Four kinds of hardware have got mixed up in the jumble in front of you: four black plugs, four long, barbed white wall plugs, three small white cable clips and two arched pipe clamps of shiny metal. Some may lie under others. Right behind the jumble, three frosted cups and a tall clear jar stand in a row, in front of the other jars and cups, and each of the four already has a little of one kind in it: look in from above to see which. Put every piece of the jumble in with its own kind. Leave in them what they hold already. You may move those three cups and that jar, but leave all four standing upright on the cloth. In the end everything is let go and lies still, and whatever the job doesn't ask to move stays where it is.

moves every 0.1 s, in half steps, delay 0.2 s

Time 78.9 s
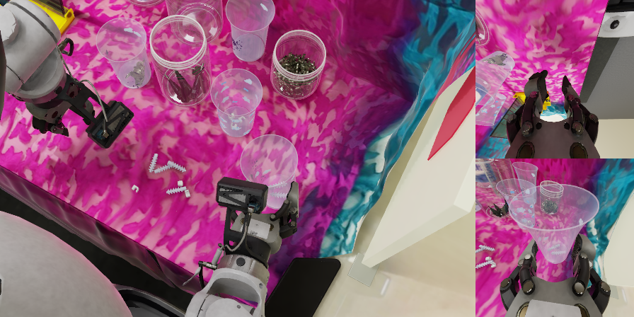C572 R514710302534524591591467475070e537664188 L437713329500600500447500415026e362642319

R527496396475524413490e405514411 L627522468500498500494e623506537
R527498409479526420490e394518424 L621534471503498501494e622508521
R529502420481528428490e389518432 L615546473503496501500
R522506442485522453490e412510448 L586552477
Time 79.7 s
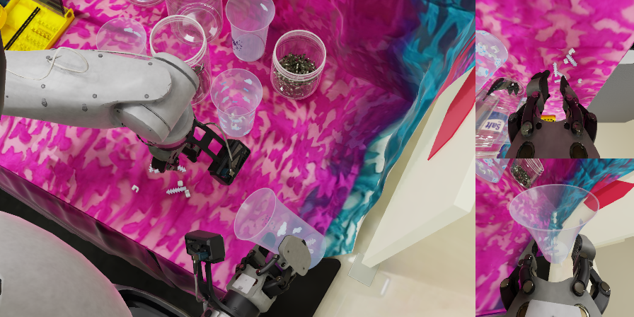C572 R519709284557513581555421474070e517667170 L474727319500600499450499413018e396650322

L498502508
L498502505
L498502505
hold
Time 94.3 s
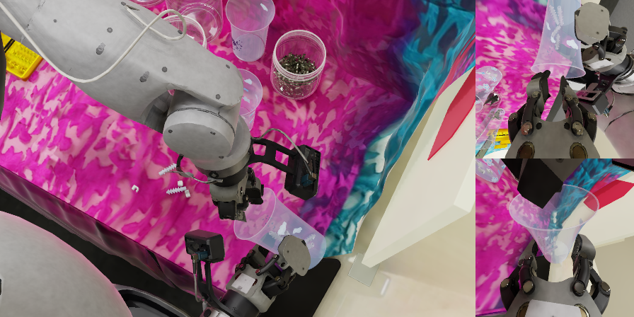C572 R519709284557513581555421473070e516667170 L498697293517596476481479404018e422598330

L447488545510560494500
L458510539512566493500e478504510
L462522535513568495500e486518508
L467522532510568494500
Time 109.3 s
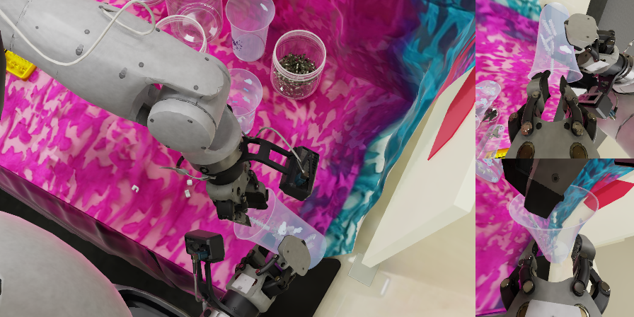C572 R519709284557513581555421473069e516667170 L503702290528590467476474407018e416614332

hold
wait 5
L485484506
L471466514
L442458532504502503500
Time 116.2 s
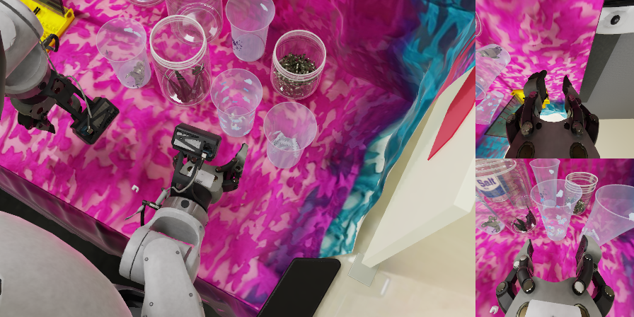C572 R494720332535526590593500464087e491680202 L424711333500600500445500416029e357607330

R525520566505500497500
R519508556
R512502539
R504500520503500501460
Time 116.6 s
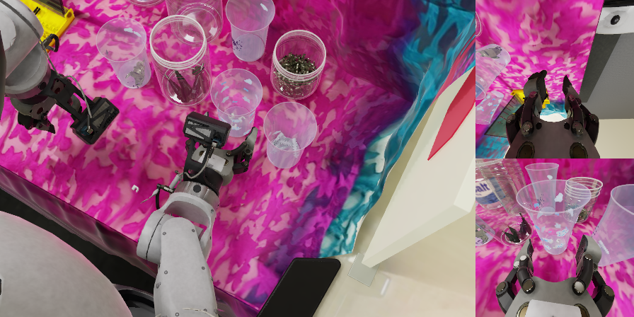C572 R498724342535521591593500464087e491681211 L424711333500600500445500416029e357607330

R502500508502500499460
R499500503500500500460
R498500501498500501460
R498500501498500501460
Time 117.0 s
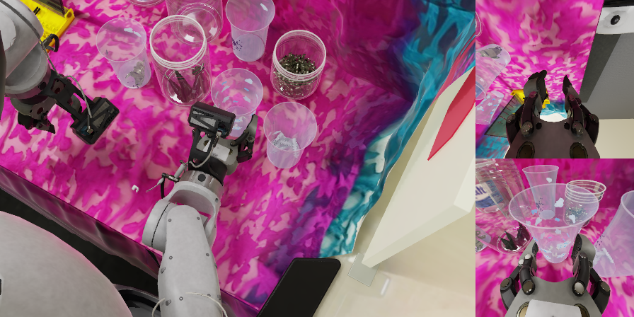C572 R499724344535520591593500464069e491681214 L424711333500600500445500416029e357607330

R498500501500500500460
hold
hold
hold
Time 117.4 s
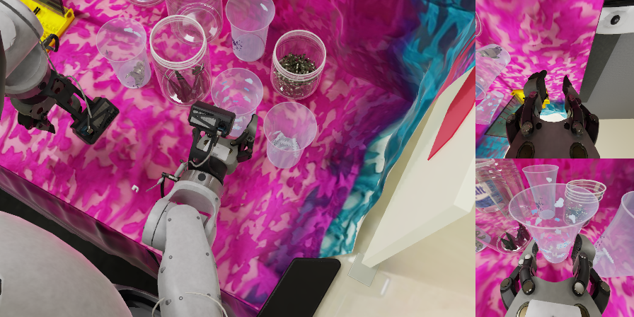C572 R499724344535521591593500464069e491681214 L424711333500600500445500416029e357607330

hold
R493488488
R489476476
R477456435491490500490
R471442399482482501490
R494444375486476483490
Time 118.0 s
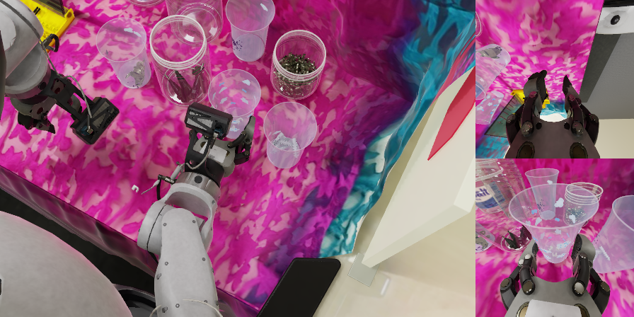C572 R496719336532526591595499467069e496679203 L424711333500600500445500416029e357607330

R519458366492474465490
R539476360493474454490 L523506483
R543482359495474450490 L547512465
R555490364490490446490e566424397 L576520439497504499495
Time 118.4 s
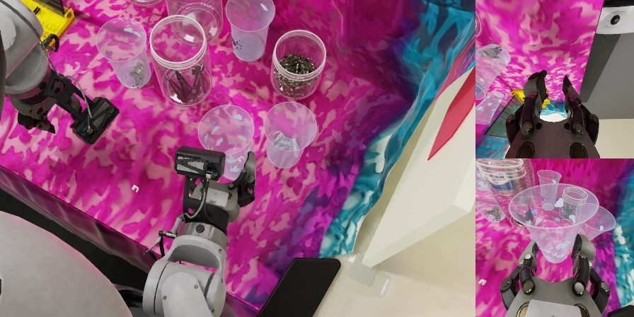C572 R500710310523525594595473484069e510672180 L427712331500600501446500416029e362608332

R563496366488506442490e531430412 L593526425498504501495
R566500376488524445490 L596540421500504500493
R569508381486536446490 L593552425e600572506
R552510409490532457490e422484454 L566558442e573572496
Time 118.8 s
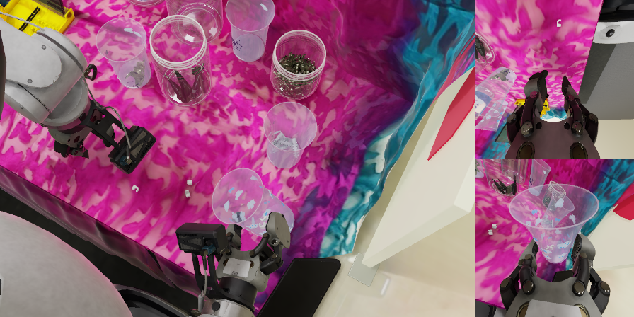C572 R514708284541518589573435480069e514662164 L445718318500600501444501417022e377615335

R539512430491526468490e409490464 L547558458
R525510459496518484490 L520536482
R507508484498506497490 L505512493
hold
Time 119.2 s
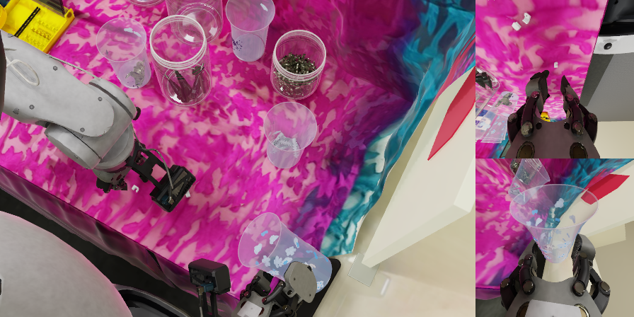C572 R521709273557512581556421473069e506659158 L453727311500600500444500417021e388624335

hold
hold
L500514500
L500526500
L497534499
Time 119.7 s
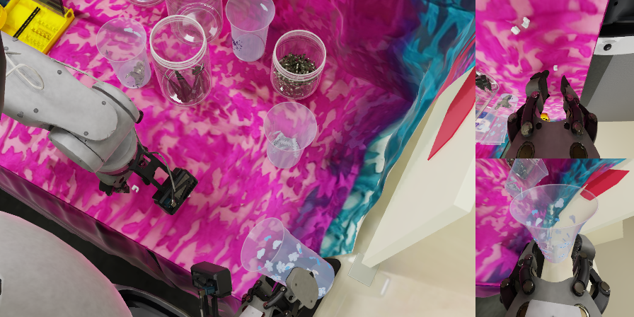C572 R521709273557512581555421473069e504659157 L453728311500600500444500417021e389625335

L499538498
L498534497
L496528497
L497516499
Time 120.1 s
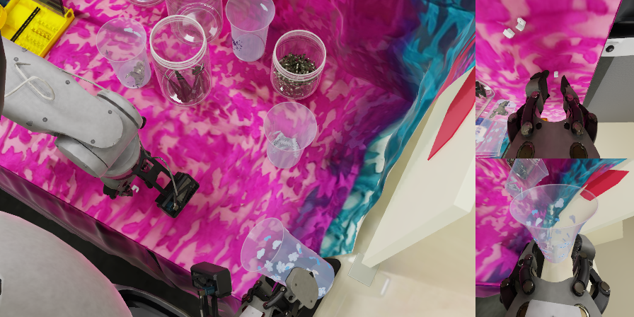C572 R521709273557512581555421473069e504659157 L453735311500600500444500417021e391628334

L500510500
L502504499500502500479
L500502500500502500479
L499500498498500501491
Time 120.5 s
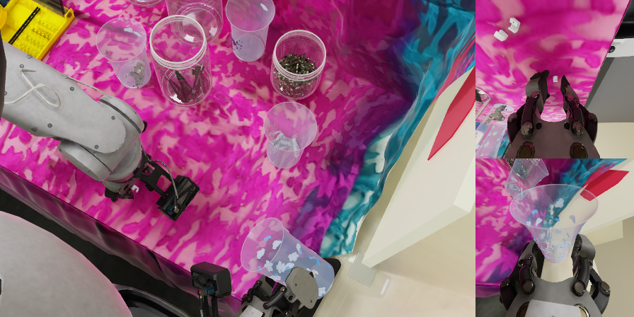C572 R521709273557512581555421473069e504659157 L453737311500600500444500417008e391629333

L499500498498500501495
L500500500500500500495
L500500500500500500495
L500490500
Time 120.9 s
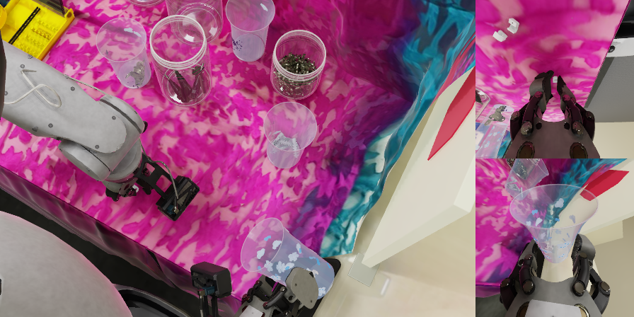C572 R521709273557512581555421473069e504659157 L453737311500600500443500418007e391629334

L500480500
L501466502
L504454503
L504450503e480486504
L504452503e479488503
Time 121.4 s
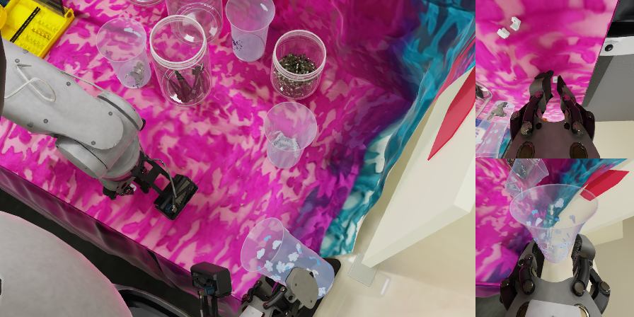C572 R521709273557512581555421473069e504659157 L452731310499600500443499418007e390627334

L503472501
L503490501
hold
hold
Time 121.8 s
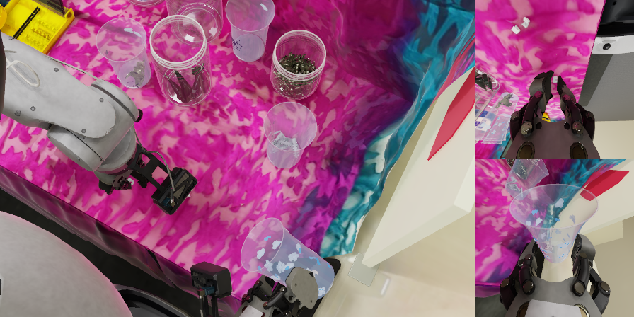C572 R521709273557512581555421473069e504659157 L453725311500600500443500418007e387624335

hold
L516470491493494495495
L529442482486486492495
L546410476479478487495
L556394469475474484495
L574396464474472482495
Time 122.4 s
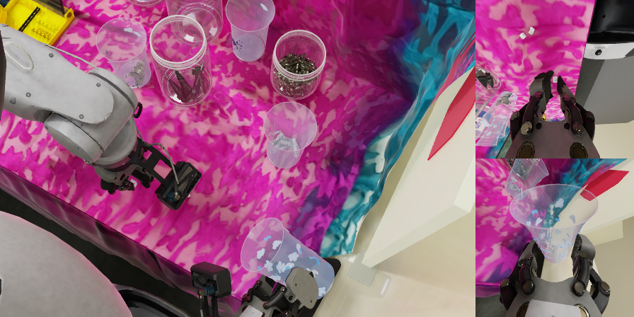C572 R521709273557512581555421473069e504659157 L457715306504599489451493413007e386623335

L582408454474474482495e509506500
L594430443478476485495e535524497
L602448432477478488495
L605468426478482489495
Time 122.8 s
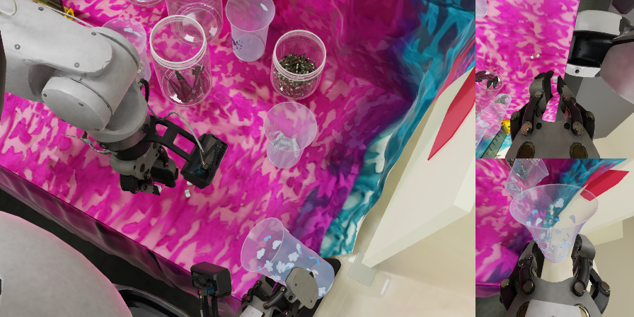C572 R521709273557512581555421473069e504659157 L476695295521594473470480407007e390623335

L607482429483484489495
L594510439487490493495
L581532453493494495495e567552468
L559544467e555548467
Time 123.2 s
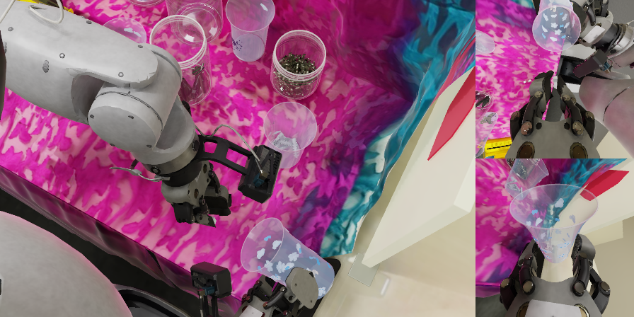C572 R521709273557512581555421473069e504659157 L496694283530589465477471407007e403629332

L548544471
L534536483
L518530488
L509518495
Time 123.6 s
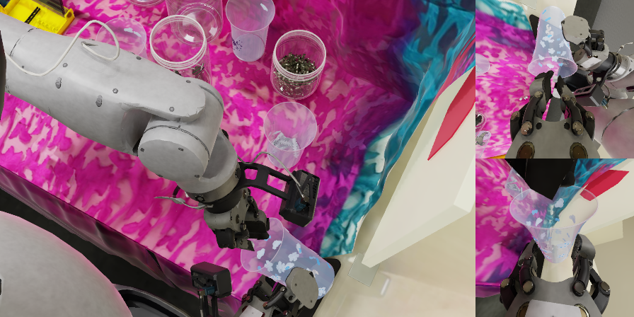C572 R521709273557512581555421473069e504659157 L505700278531588464478470407007e411635328

L504512495
L503506498500500500514
L499504498500500500511
L500502500500500500508
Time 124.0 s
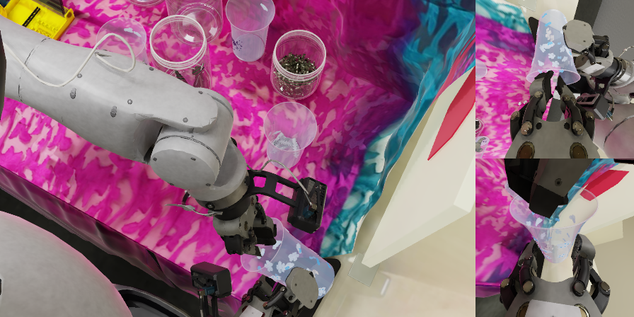C572 R521709273557512581555421473069e504659157 L506703277531588464478470407012e413636326

hold
hold
hold
hold
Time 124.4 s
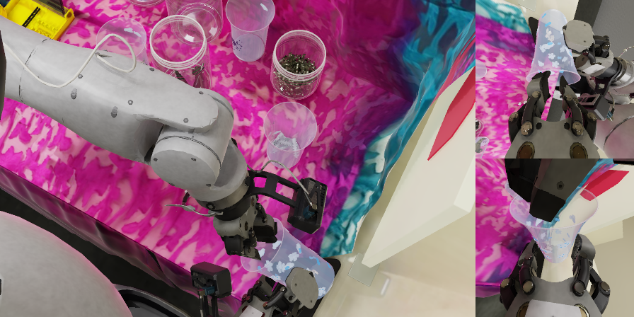C572 R521709273557512581555421473069e504659157 L506703277531588464478470407016e413636326

hold
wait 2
L485484506
L473466513
L456458536508514502500
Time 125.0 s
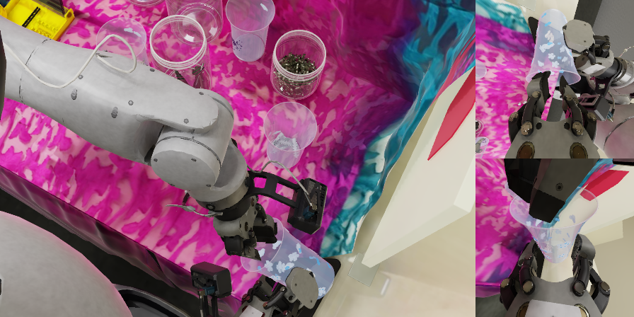C572 R521709273557512581555421473069e504659157 L504701278530588464478470407016e411634328

L442460553514528501500
L447490569522544502500
L451518573527554503500
L453534576531556506500
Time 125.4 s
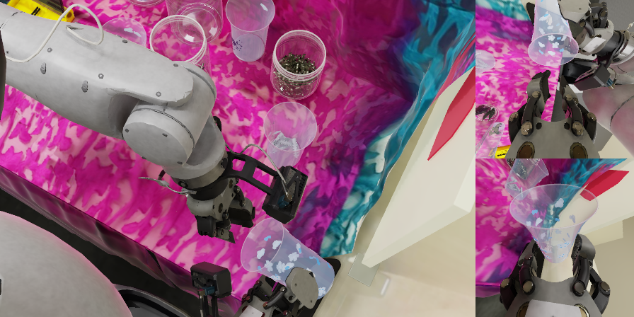C572 R521709273557512581555421473069e504659157 L495696286522591466458478412016e407629331

L453536576531558506500
L457546574531558506506
L458556572528556505506
L461580561525554504500
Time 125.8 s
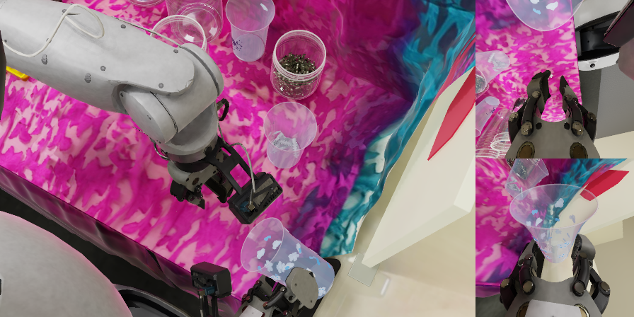C572 R521709273557512581555421473069e504659157 L484706303506598483421495439020e407625333

L464600554525552504500
L468594534519538505500
L477578520512526505500
L490540508504512503500
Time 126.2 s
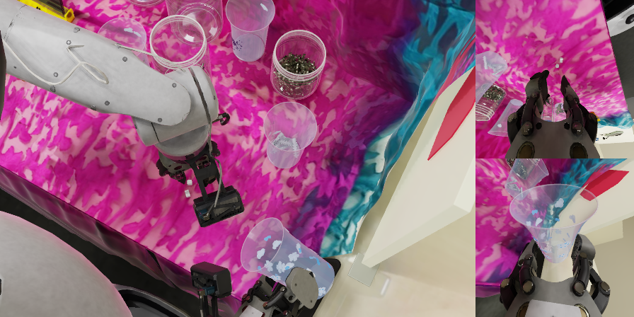C572 R521709273557512581555421473069e504659157 L478722312501600498406500467022e407628332

L496512500e510492501
Le509484504
L500498504
hold
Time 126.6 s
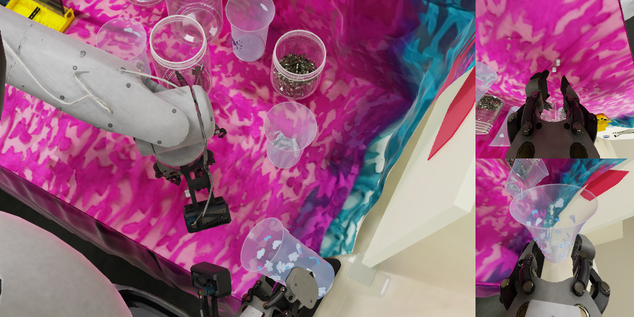C572 R521709273557512581555421473069e504659157 L477727313500600499404499472022e408630331

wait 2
L502512503502488499500
L501524506502476499500
L497534502500484500500
L499536498e518500495
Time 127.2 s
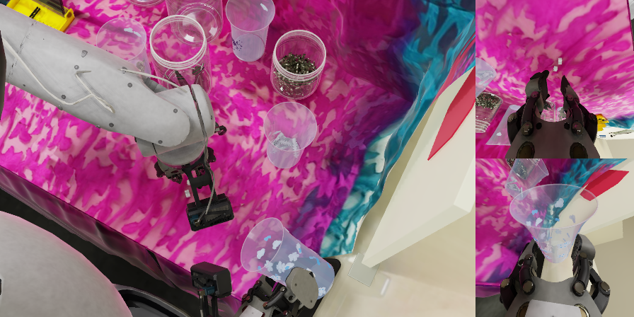C572 R521709273557512581555421473069e504659157 L477730314500600501407500463022e409630330

L499532498e523494496
L497526504
L498516505
L499510498
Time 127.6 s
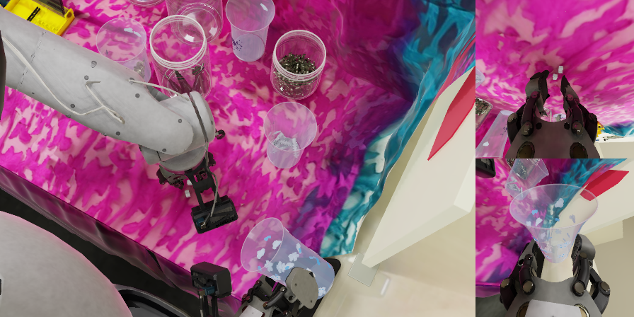C572 R521709273557512581555421473069e504659157 L477736314500600500408501462022e411631329

L499504498500500500479e512490500
L499502498500500500479e510488501
L499500503501502502490
L500500500500502500493
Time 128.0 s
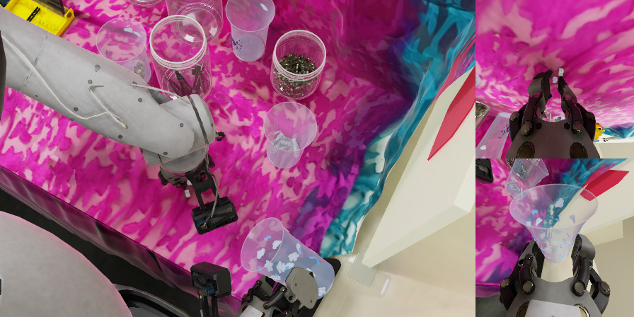C572 R521709273557512581555421473069e504659157 L477737314500600500408500461009e412631329

L500500500500500500493
L500500500500500500493
L500490500
L500480500
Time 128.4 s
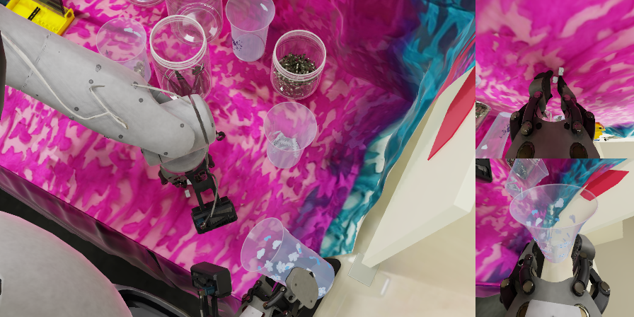C572 R521709273557512581555421473069e504659157 L477737314500600500408500462009e412630329

L501466502
L502454503
L502452503e501456513
L502454503e502456512
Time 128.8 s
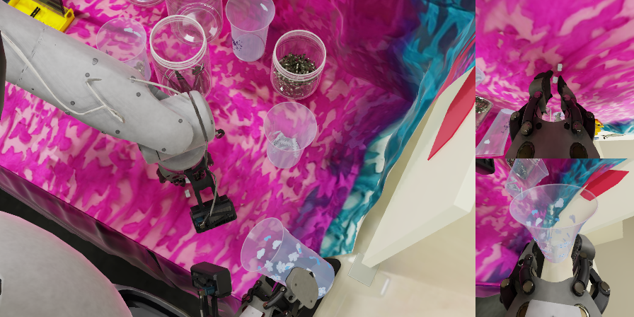C572 R521709273557512581555421473069e504659157 L477730314500600500408500462009e412626331

L500472504
L499492503
hold
hold
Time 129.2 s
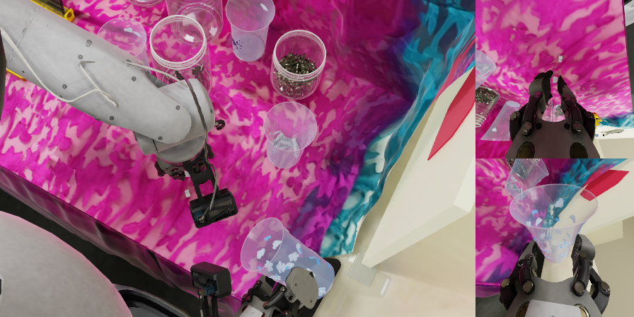C572 R521709273557512581555421473069e504659157 L477725314500600500407500462009e411621333

hold
L504472491492482498493
L512442480485466497493
L527408474477450492493
L531390465472438491493
L535392455472436491493
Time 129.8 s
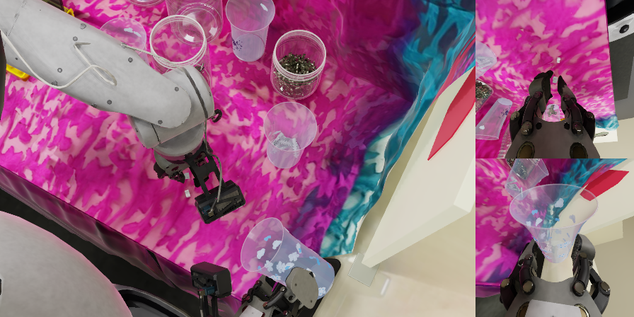C572 R521709273557512581555421473069e504659157 L479715309503599490419496441009e408618334

L539400442472436491493
L546424417471438489493e478524501
L552442400471438489493e492546493
L559484396473454492493
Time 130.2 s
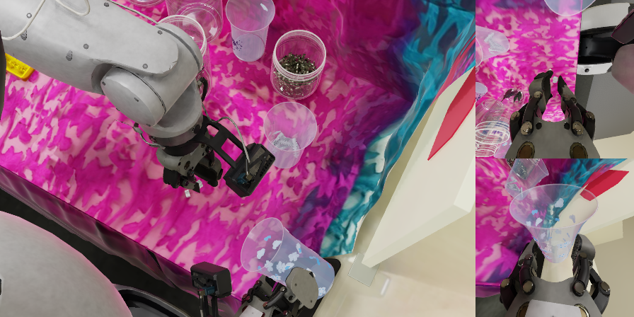C572 R521709273557512581555421473069e504659157 L488694296522594474462484409009e404618335

L570512413481472495493
L563536440490486499493
L555544463
L538542481
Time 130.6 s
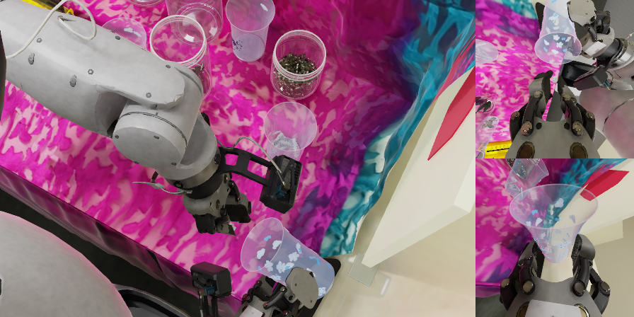C572 R521709273557512581555421473069e504659157 L500696281530590469479474406009e408625332

L524532486e523528480
L512518493e509522488
L506506494
L503500498500500500514
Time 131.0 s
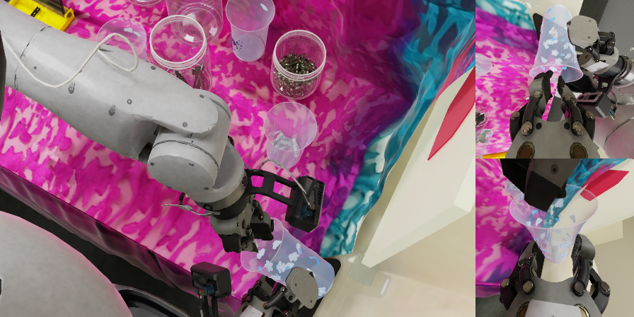C572 R521709273557512581555421473069e504659157 L505703279530590469480474406009e415630329

L502500499502502499511
L502498499502502499508
hold
hold
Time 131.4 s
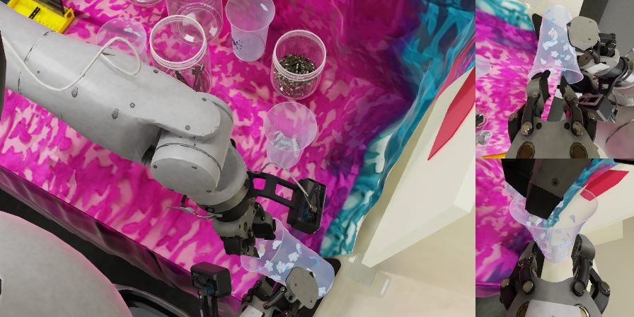C572 R521709273557512581555421473069e504659157 L506703279530590469479475405018e415631328

hold
hold
hold
hold
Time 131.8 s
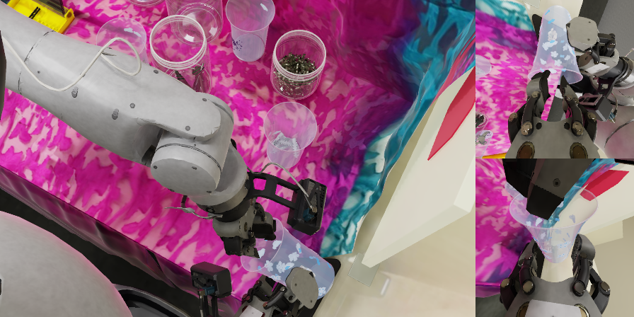C572 R521709273557512581555421473069e504659157 L506703278530590469479475406018e414630329

hold
L487484505
L475468512
L457460533504510500500
L441462546510524501500
L444492559518540504500
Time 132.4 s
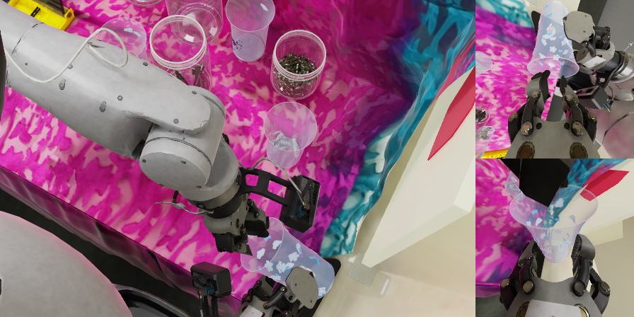C572 R521709273557512581555421473069e504659157 L500698281528591469475476406018e412627331

L450520562524554505500
L451538564527556508500e497490504
L452542566527554508500e497496502
L454552558524554507500
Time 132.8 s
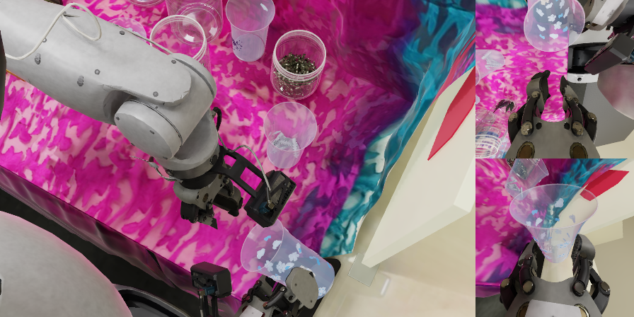C572 R521709273557512581555421473069e504659157 L489699292515596476442489420018e407621334

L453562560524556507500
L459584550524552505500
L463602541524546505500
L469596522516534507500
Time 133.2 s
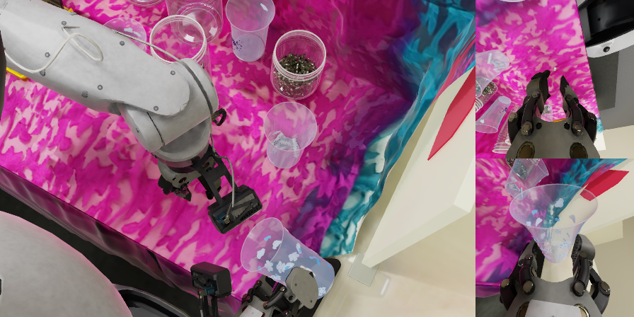C572 R521709273557512581555421473069e504659157 L481712305505599491414500449018e408622333

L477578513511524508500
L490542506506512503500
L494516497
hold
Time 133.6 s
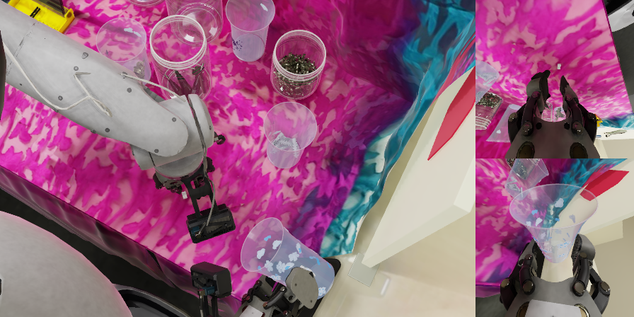C572 R521709273557512581555421473069e504659157 L476727308500600500406500467018e410627331

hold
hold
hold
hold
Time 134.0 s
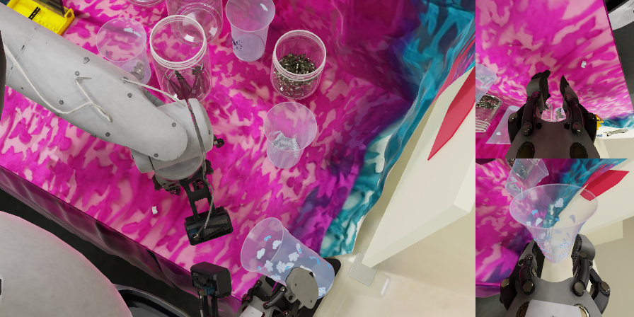C572 R521709273557512581555421473069e504659157 L476727308500600500406500467018e410628331

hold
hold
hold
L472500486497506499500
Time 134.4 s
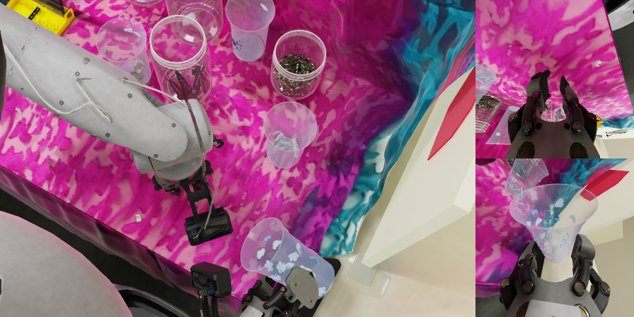C572 R521709273557512581555421473069e504659157 L476727308500600500406500467018e409628331

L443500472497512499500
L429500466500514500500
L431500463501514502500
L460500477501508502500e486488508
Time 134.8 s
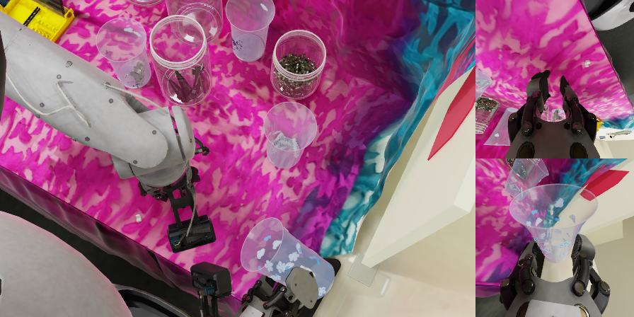C572 R521709273557512581555421473069e504659157 L466727303501600500403501474018e404627333

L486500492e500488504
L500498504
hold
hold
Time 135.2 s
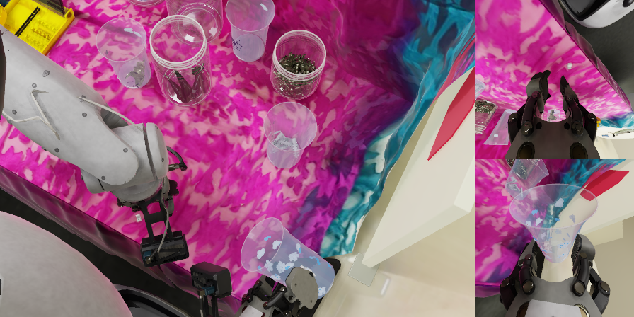C572 R521709273557512581555421473069e504659157 L463727301500600500403500476018e401626334

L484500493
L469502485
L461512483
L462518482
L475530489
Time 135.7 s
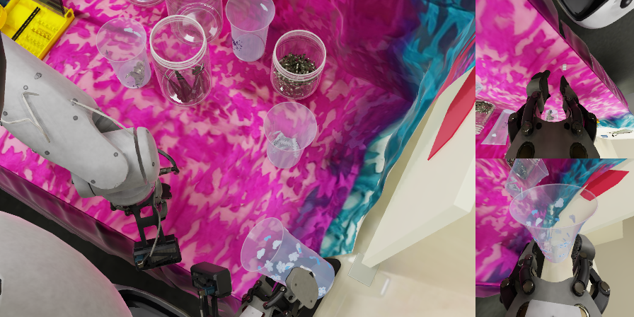C572 R521709273557512581555421473069e504659157 L457729298500600500403501476018e399627334

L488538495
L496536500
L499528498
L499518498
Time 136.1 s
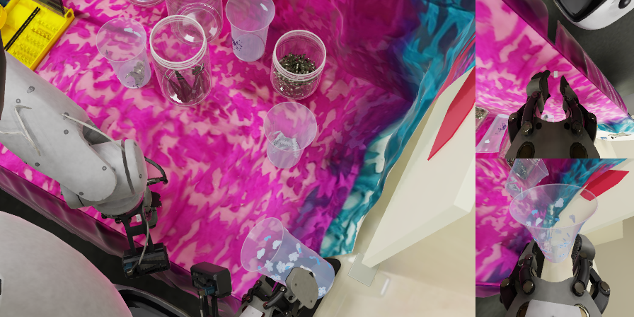C572 R521709273557512581555421473069e504659157 L455734297500600500403500477018e398630333

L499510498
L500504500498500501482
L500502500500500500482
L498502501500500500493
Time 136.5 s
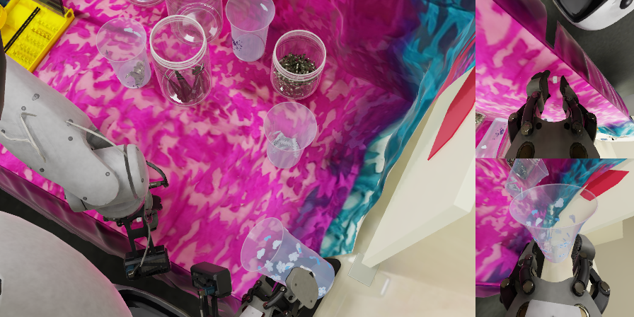C572 R521709273557512581555421473069e504659157 L455737297500600500403500476008e398631332

hold
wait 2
L500490500
L500480500
L504464503
